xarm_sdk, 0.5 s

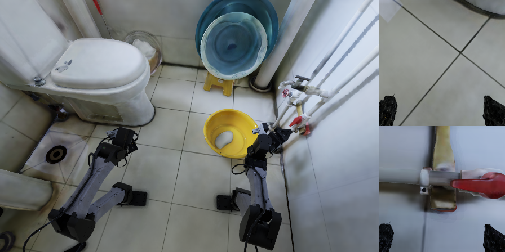R 266 -473 271, 49 -87 -4, 6 -1 100, 79. L 215 301 179, 47 32 -82, 54 -84 -2, 76. Camera -123 -41 972, 52 2 -86, 4 -100 1
right.set_servo_cartesian([265.7, -472.8, 271.4, 92.1, 2.5, 29.3])
right.set_gripper_position(713)
left.set_servo_cartesian([214.5, 301.2, 179.4, -178.8, -34.6, 31.9])
left.set_gripper_position(689)

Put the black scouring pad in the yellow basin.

right.set_servo_cartesian([248.0, -478.0, 278.0, 91.1, 0.8, 36.7])
right.set_gripper_position(720)
left.set_servo_cartesian([177.2, 388.4, 186.1, -180.0, -36.4, 47.7])
left.set_gripper_position(683)
